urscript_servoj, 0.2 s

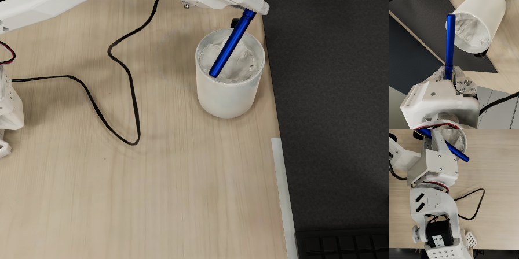R joints -12 15 -24 51 136, 324 67 143, 73 13 -67, -58 63 -51, 12. Camera 247 -282 528, 2 46 -89, 100 -6 0
servoj([-0.2016, 0.2576, -0.4241, 0.8976, 2.3694])
rq_move(229)

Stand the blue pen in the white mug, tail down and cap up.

servoj([-0.1816, 0.1557, -0.2822, 0.7312, 2.2600])
rq_move(255)
